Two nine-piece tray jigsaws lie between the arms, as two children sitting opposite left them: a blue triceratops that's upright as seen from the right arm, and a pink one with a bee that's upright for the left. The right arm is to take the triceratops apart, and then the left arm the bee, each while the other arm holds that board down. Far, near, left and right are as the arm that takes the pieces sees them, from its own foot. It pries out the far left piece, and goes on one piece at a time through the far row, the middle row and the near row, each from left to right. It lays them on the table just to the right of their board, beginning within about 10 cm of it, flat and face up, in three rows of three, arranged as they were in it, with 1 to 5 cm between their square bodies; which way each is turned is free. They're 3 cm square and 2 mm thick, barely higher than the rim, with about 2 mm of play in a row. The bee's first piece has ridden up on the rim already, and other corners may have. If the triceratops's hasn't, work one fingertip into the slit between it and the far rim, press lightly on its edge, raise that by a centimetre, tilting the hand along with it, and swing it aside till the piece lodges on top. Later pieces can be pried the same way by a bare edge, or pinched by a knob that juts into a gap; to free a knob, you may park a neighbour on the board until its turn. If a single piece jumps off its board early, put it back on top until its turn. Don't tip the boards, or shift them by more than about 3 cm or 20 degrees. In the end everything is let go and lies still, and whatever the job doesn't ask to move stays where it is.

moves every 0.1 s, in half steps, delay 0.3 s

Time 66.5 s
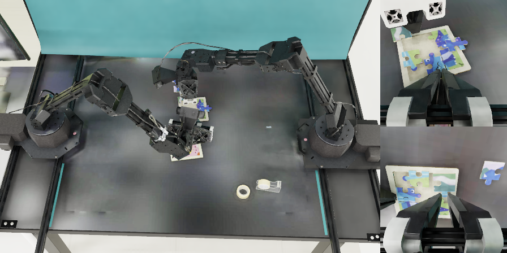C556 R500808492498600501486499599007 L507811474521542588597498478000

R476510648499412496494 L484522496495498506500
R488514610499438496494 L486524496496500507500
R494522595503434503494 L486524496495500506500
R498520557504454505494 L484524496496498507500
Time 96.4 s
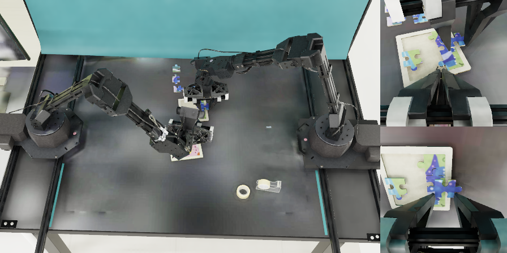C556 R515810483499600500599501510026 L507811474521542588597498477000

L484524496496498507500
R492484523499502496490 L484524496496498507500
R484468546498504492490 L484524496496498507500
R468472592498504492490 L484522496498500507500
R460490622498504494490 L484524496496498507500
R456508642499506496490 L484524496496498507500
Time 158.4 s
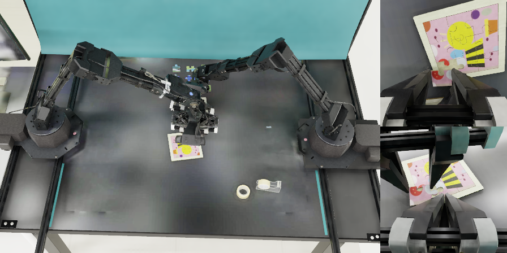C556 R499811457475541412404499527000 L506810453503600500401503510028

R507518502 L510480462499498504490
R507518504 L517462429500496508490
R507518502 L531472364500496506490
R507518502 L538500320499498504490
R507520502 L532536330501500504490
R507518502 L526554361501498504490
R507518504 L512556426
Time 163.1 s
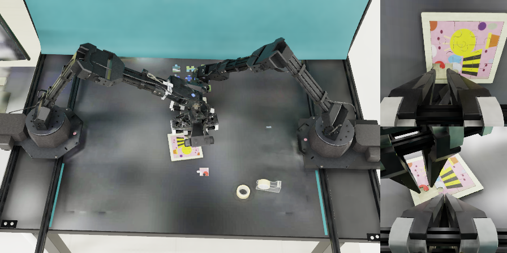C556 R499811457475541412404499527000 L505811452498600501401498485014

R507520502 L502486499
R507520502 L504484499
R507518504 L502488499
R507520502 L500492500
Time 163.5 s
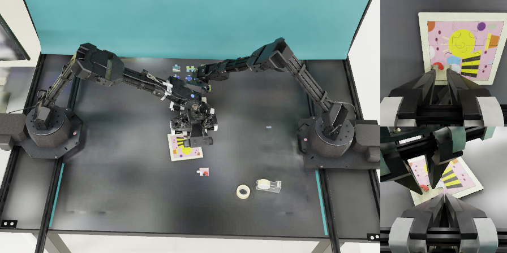C556 R499811457475541412404499527000 L504812452498600500401498485014

R507518502
R507518504
R507518502
R507518502
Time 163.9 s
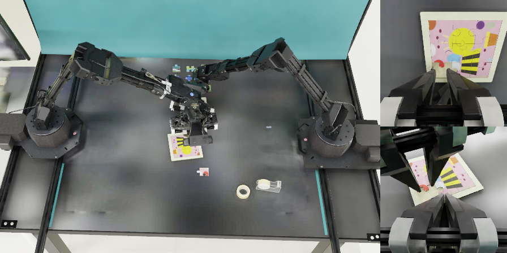C556 R499811457475541412404499527000 L504810452499600500401499486014

R507518504
R507518502
R507518502 L500508500
R507518502 L500516500
R507518504 L500518500
R507518502 L498522501
R507518502 L496522501
R507518502 L494524500
R507518502 L494524500
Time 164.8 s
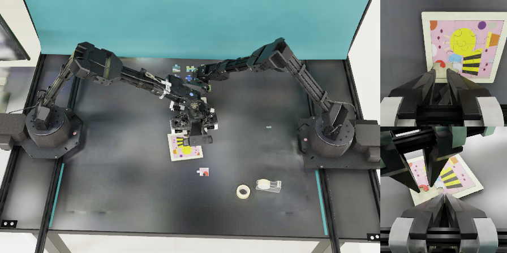C556 R499811457475541412404499527000 L505810452500600500401500486014

R507520502 L496520499
R507518504 L494520500
R507518504 L494520500
R507520504 L496520499
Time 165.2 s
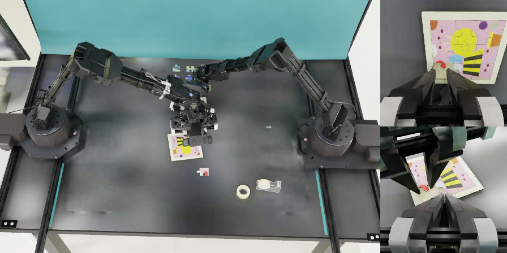C556 R499811457475541412404499527000 L505811452501600500401501486014

R507518502 L496518499
R507518504 L496516499
R507518502 L498510501
R507518502 L500506500
R507518502
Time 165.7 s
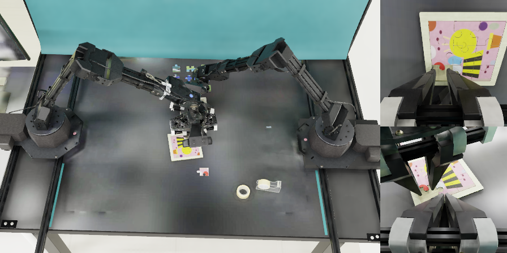C556 R499811457475541412404499527000 L505812452500600500401500486014

R509520504
R507518502
R507518502
R507518502
R507518502 L503500495501500498500
R507518504 L506496492
R507518502 L506498492
R507518502 L504500493
R507518502 L502500493499500498487
R507518502 L502500493499500498487
R507518502 L500500494500500500495
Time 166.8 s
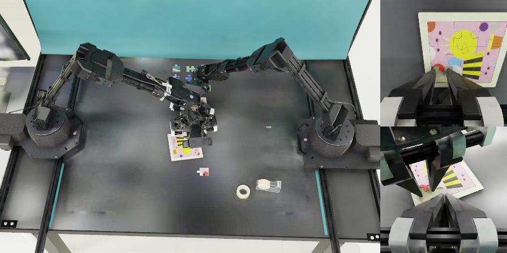C556 R499811457475541412404499527000 L504813452500600501401500486014

R507518504 L502500493
R507520504 L502500493
R507518504 L502500493
R507518504 L502498493
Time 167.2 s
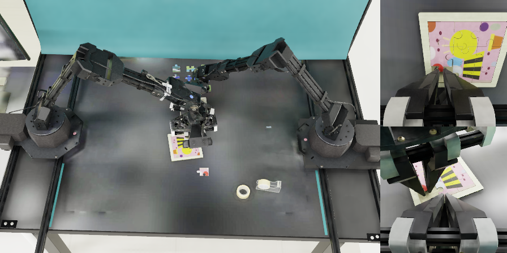C556 R499811457475541412404499527000 L505813452500600501401500486004

R507518504 L504494493
R507518504 L505490494499502496497
R507518504 L507486494
R507518504 L508480493500502494497
R507518504 L509474495500502494497
R507518504 L508474493500502492497
R507518504 L509474495500502494497
R507518504 L508474493500502494497
R507518504 L509474495500502494497
R507518504 L508474493498500494497
R507520502 L508474493498500494497
R507518504 L509476495498500494497
R507518504 L507478496
R507518504 L503488497
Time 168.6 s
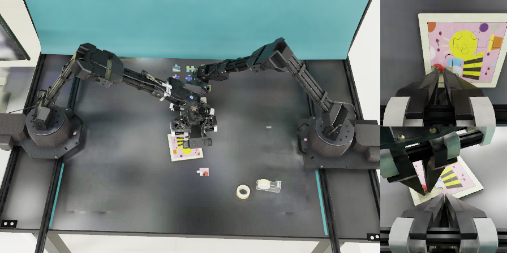C556 R499811457475541412404499527000 L505813452500600501401500486004

R507520504
R507518504 L498502509
R507520504 L498504509
R507518504 L498504509
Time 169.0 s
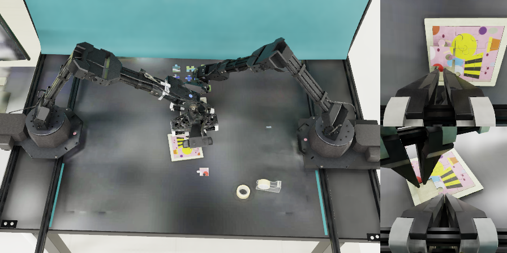C556 R499811457475541412404499526000 L506810450503600500401503486004

R507518504 L498504509
R507518504 L498504507
R507520504 L500502506
R507518504 L499502504
R507520504
R507518504
R507518504
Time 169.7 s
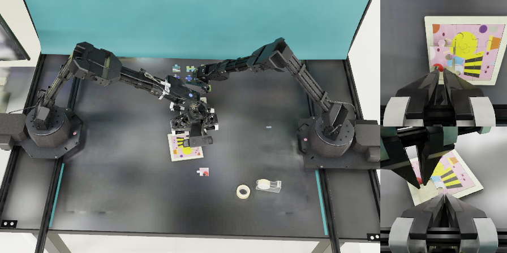C556 R499811457475541412404499526000 L506810451503600500401503486004

R507518504
R507520504
R507518504
R507518504
R507518504 L505484476501502504497
R507518504 L511466451500502508497
R507518504 L520470405500502508497
R507518504 L526486361500504506497
R507520504 L528508338501506504497
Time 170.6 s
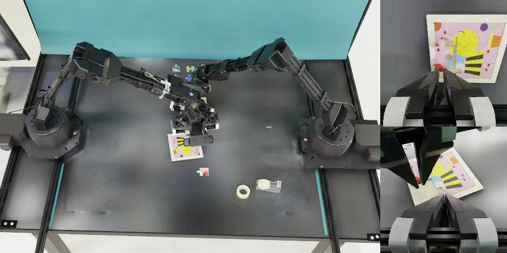C556 R499811457475541412404499526000 L507808451502600501401503486004

R507518504 L529520335501506502497
R507518504 L523532371
R507518504 L517538401
R507518504 L506540448
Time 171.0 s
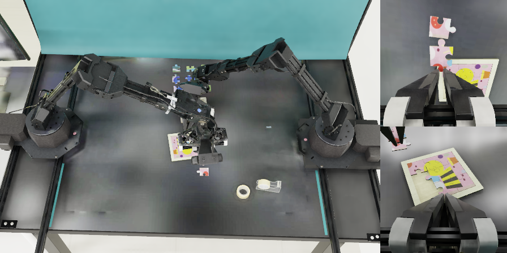C556 R499811457475541412404499526000 L511804433500600501401500486004

R507518504 L496538478
R507518504 L493530492
R507518504 L493528496
R507518504 L491522496
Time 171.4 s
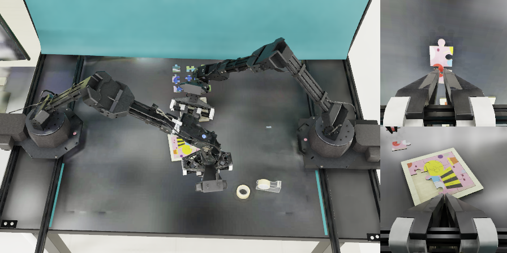C556 R499811457475541412404499526000 L515810415500600501401500488004

R507520504 L491518496
R507518504 L491514496
R507520504 L493512496
R507518504 L493512496
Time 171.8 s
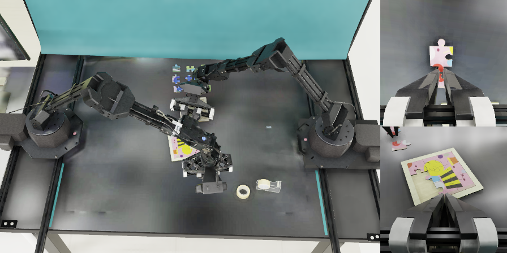C556 R499811457475541412404499526000 L515812414501600501401501488004

R507518504 L493512496
R507518504 L493512498
R507518504 L494508495
R507518504 L496504495
R507518504 L496502495
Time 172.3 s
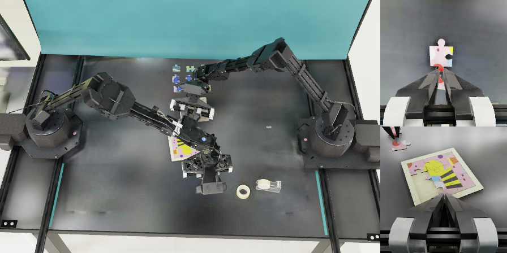C556 R499811457475541412404499526000 L515813414500600501401500488004

R507518504 L499500496
R507518504
R507518504
R507518504
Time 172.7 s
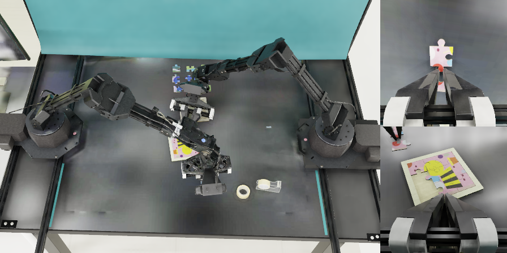C556 R499811457475541412404499526000 L514814414500600501401500488004

R507520504 L501500502500502500514
R507520504 L501498502500502500510
R507518504 L501500502500500500507
R507518504
R507518504
R507518504
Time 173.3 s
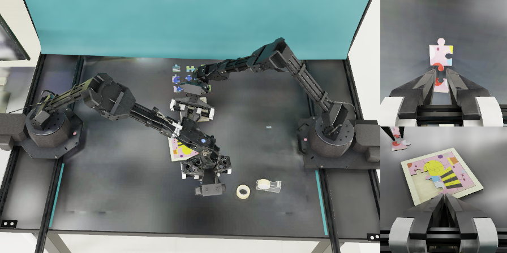C556 R499811457475541412404499526000 L514814414500600501401500488013

R507518504 L504486501499500498500
R507518504 L506476498499502496500
R507518504 L503462512499470498500
R507518504 L503448526499438498500
R507518504 L497442553499410498500
R507520504 L495442583498398494500
R507518504 L487458608498388494500
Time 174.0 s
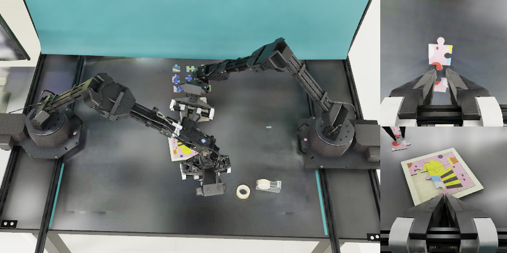C556 R499811457475541412404499526000 L513813414498600502403498478013

R507518504 L484466619500384494500
R507518504 L483476613501386496500
R507520504 L481484606501390496500
R507518504 L485492584501400496500
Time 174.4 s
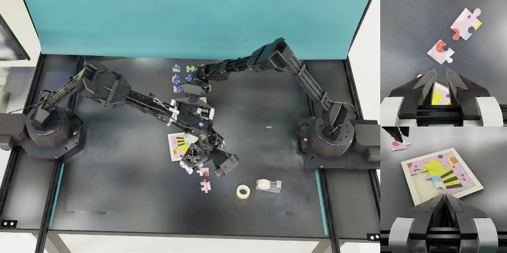C556 R499811457475541412404499526000 L510808427497600501435499424013

R507518504 L489496563501408496500
R507518504 L493504540501444496500
R507518504 L493508527500476494500
R507518504 L496500516500494494500
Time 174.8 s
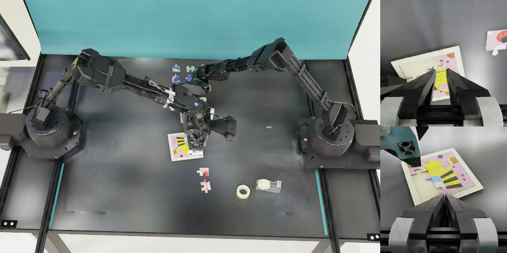C556 R499811457475541412404499526000 L507809443497600501497501400013

R507520504 L501490510
R507518504 L505484509
R507520504 L505482509
R507518504 L505482509
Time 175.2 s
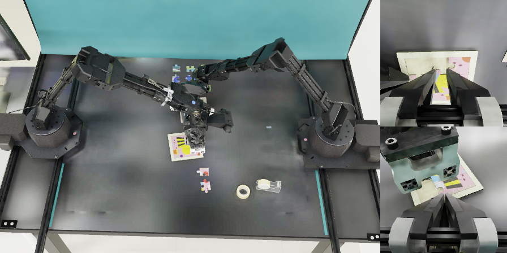C556 R499811457475541412404499526000 L505812446497600501513501401013

R507518504 L505482509
R507520504 L503486510
R507520504 L502492508
R507518504 L502496506
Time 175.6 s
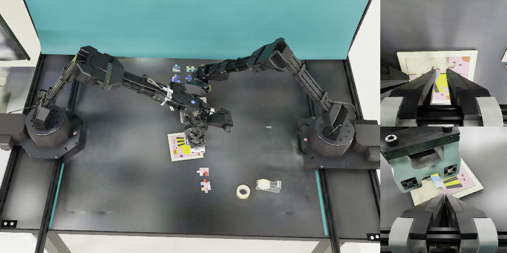C556 R499811457475541412404499526000 L505811446498600501513501401013

R507518504
R507518504
R507518504
R507518504
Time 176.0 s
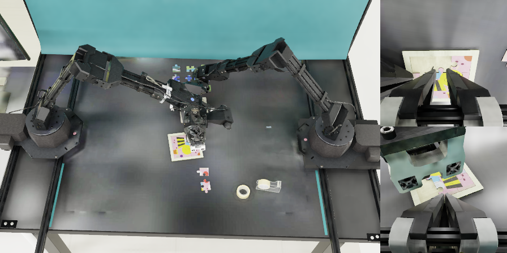C556 R499811457475541412404499526000 L505810447499600501514501401013

R507518504
R507520504
R507518504
R507518504
R507520502
R507520504 L498504499
R507518504 L496508499
R507518504 L494510500
R507518504 L494512502
R507518504 L494512502
R507518504 L496514501
R507518504 L497514503
R507518504 L498512501
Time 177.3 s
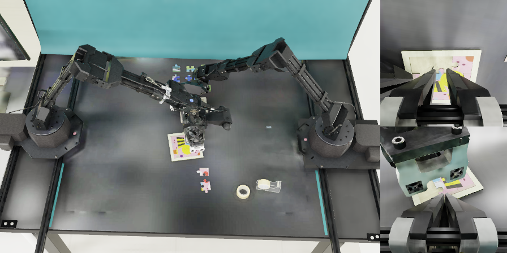C556 R499811457475541412404499527000 L505812448499600501514501401013

R507518504 L496512501
R507520504 L496510499
R507518504 L496510499
R507518504 L496510499
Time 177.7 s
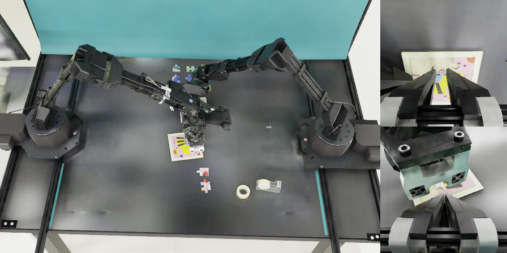C556 R499811457475541412404499527000 L505812448500600501514501401013

R507518504 L498510499
R507518504 L498510499
R507520504 L496510501
R507518504 L498508499
R507518504 L498508499
R507520502 L498506499
R507518504 L498504501
R507518504
R507518504
R507518504 L498500501
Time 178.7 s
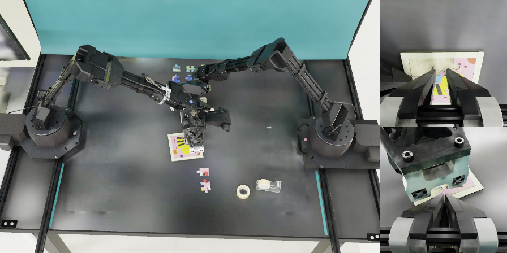C556 R499811457475541412404499527000 L505813448500600501514501401013

R507518504 L499498498
R507518504 L498500499
R507518504 L499502496501500502500
R507518504 L498502499501498502487
R507518504 L498500499501500502487
R507518504 L500500500500500500495
R507518504
R507520502
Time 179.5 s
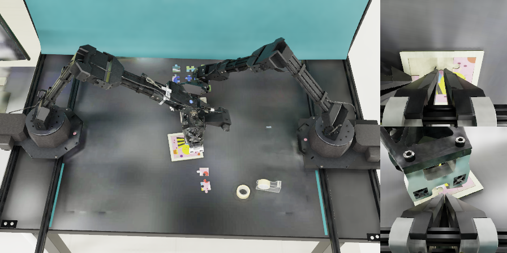C556 R499811457475541412404499527000 L504813448499600500515501401005

R507518504
R507518504 L502498499
R507518504 L502494499
R507518504 L504490499501500498497
R507518504 L506486498
R507518504 L510480497500500494497
R507518504 L510474499500500494497
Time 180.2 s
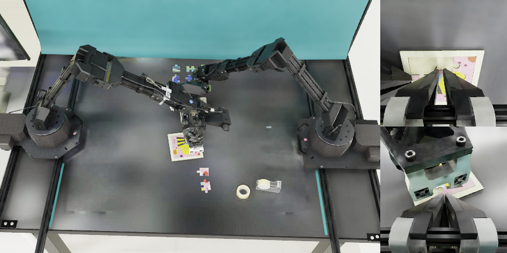C556 R499811457475541412404499527000 L504813448499600501515501401004

R507518504 L512474497500500492497
R507520504 L510476497500500494497
R507518504 L510476497500500494497
R507518504 L510476497500500494497
R507518504 L510476497500500494497
R507518504 L510474497500500494497
R507518504 L507480496
R507518504 L506484498
R506518507 L504492499
R507518504 L504496499
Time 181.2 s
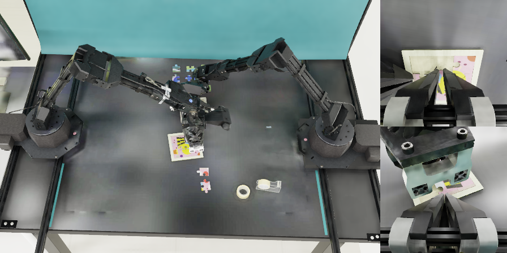C556 R499811457475541412404499527000 L504812448500600501515501401004

R507518504 L504496499
R507518504
R507518504
R507518504
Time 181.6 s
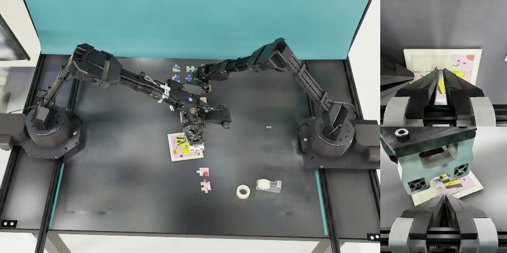C556 R499811457475541412404499527000 L505810448501600501515501401004

R507518504
R507520504
R507518504
R507518504
R507518504 L478488496501500502497
R507518504 L458476491499500504497
R507520504 L438492487
R507518504 L429518485500502506497
R507518504 L445534489
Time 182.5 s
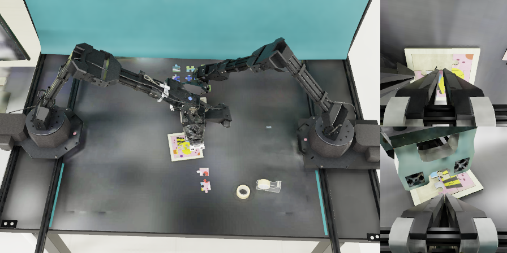C556 R499811457475541412404499527000 L505809448501600501516501401004

R507518504 L463536494
R507518504 L479530498
R507518504 L485524498
R507518504 L487520499
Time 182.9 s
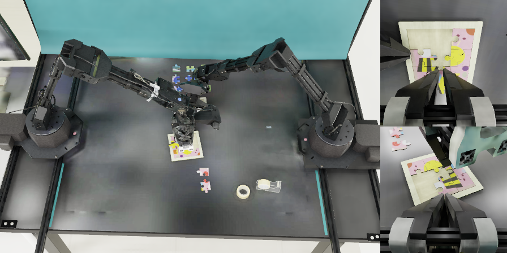C556 R499811457475541412404499527000 L496809446500600501515501401004

R507520504 L487518499
R507518504 L485518498
R507518504 L485518498
R507518504 L487518499
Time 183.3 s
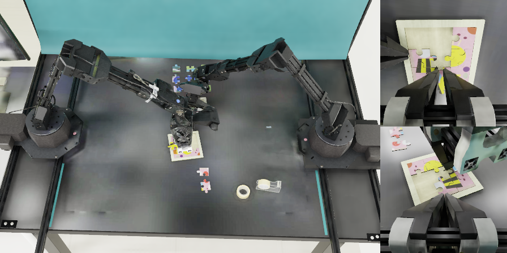C556 R499811457475541412404499527000 L495810446501600501515500401004

R507518504 L487516499
R507518504 L492512500
R507518504 L493512498
R507520504 L496510499
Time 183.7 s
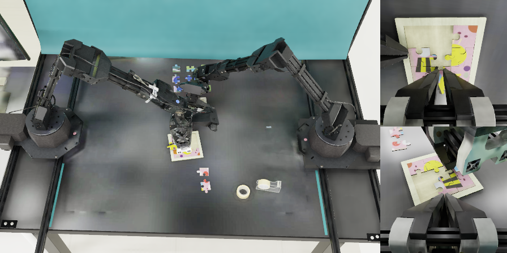C556 R499811457475541412404499527000 L495811446500600501515501401004

R507518504 L498506499
R507518504 L498504501
R507518504
R507518504
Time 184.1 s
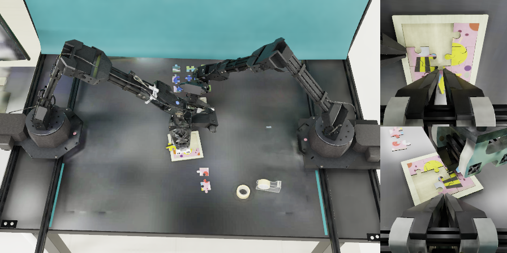C556 R499811457475541412404499527000 L494812446499600501515501401004

R507518504
R507518504
R507518504 L501500502500500500514
R507518504 L500500500500502500510
R507518504 L500500500500500500507
R507518504
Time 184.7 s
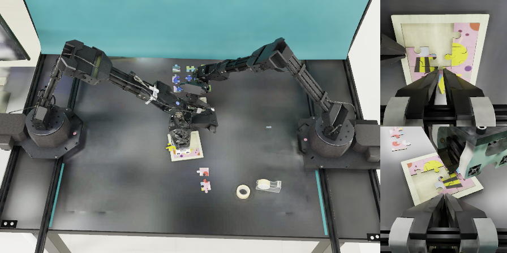C556 R499811457475541412404499527000 L494813446499600501515501401005

R507518504
R507518504
R507518504 L504486499501500496500
R507518504 L508474500500500492500
R507518504 L512466497499532496500
R507518504 L515458496500564500500
R507520504 L521458492500590500500
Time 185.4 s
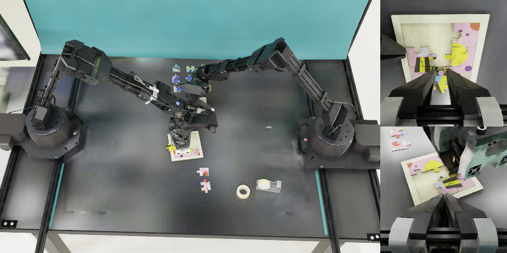C556 R499811457475541412404499527000 L494813446499600501515501401013

R507518504 L526464490499600496500
R507518504 L530472489498608494500
R507518504 L530478487498610494500
R507520504 L526488490499608496500
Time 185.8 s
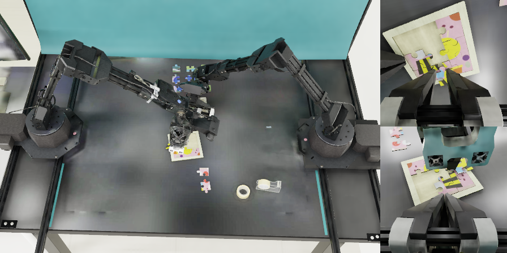C556 R499811457475541412404499527000 L494809445497600501473500404013

R507518504 L524494491499606498500
R507518504 L521496494499598498500
R507518504 L517498495499590498500
R507518504 L508506500499554496500
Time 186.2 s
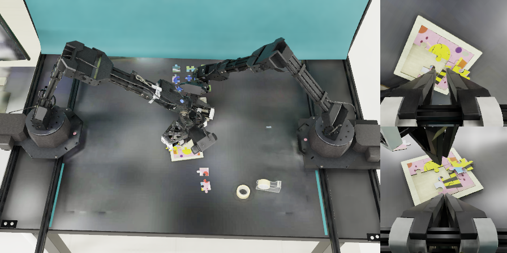C556 R499811457475541412404499527000 L497807444499600501422500437013

R507518504 L501516504499522496500
R507518504 L497514505
R507518504 L497508505
R507518504
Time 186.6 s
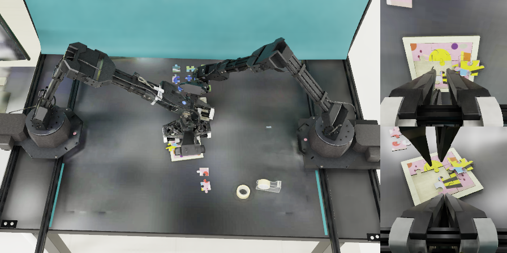C556 R499811457475541412404499527000 L499808443499600501401499488013

R507518504
R507518504
R507518504
R507518504
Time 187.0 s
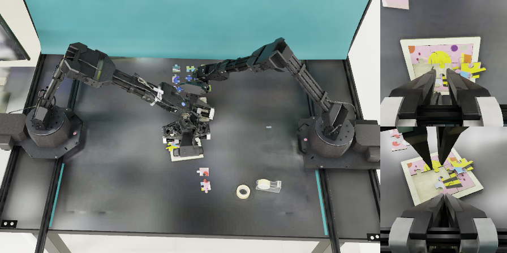C556 R499811457475541412404499527000 L499810443500600501401500489013

R507518504
R507518504
R507518504
R507518504
R507518504
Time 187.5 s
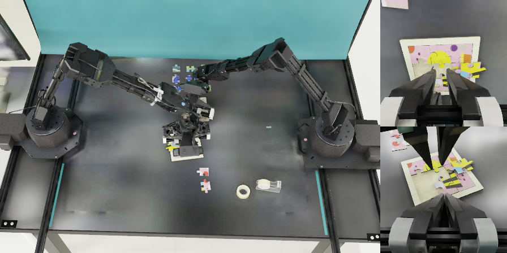C556 R499811457475541412404499527000 L498810443500600501401500490013

R507518504
R507518504
R507518504 L499506498500496500500
R507518504 L499514498500492500500
R507518504 L498518501501494502500
R507518504 L498516501
R507518504 L498512501
R507518504 L498510501
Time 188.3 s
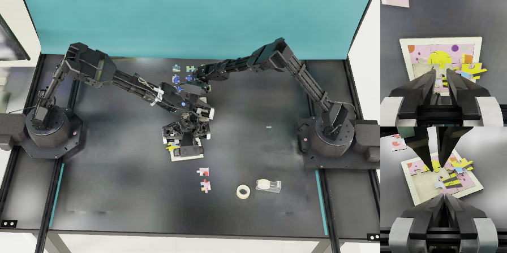C556 R499811457475541412404499527000 L499811443500600501401500488013

R507518504 L500506500
R507518504
R507520504
R507518504
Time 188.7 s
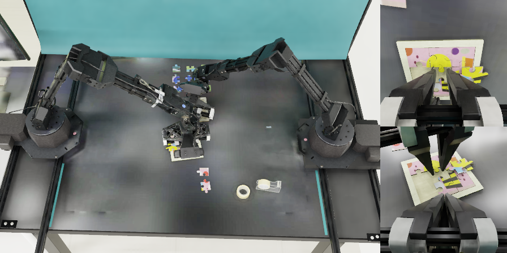C556 R499811457475541412404499527000 L498813444499600501401499487013

R507518504
R507518504
R507518504
R507518504
R507518504
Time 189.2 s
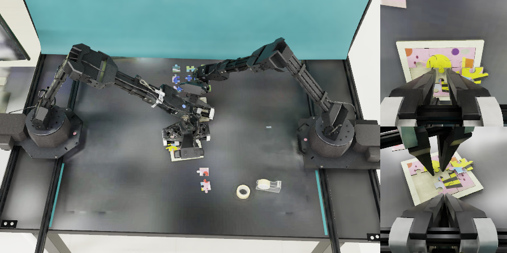C556 R499811457475541412404499527000 L498813444499600501401499487013

R507518504
R507518504
R507518504
R507518504
R507518504 L501500498499500498500
R507518504 L503498495
R507518504 L501498496
R507518504 L501500496
R507518504 L501500496499500498487
R507518504 L499500496500500500487
R507518504 L498500499500500500495
R507518504
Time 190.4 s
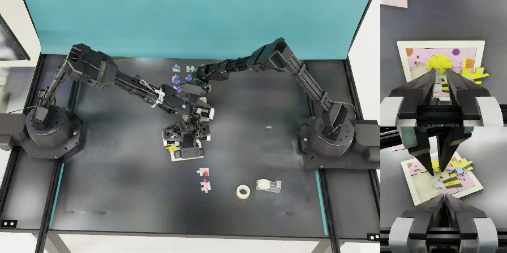C556 R499811457475541412404499527000 L499813443500600501401500486009

R507518504
R507518504
R507518504 L499496498
R507518504 L501492498
R507518504 L501490498499500498497
R507518504 L503486497
R507518504 L505480496498500494497
R507518504 L508474498498500494497
R507518504 L507474496498500494497
R507520504 L506474498
R507518504 L508474498500500494497
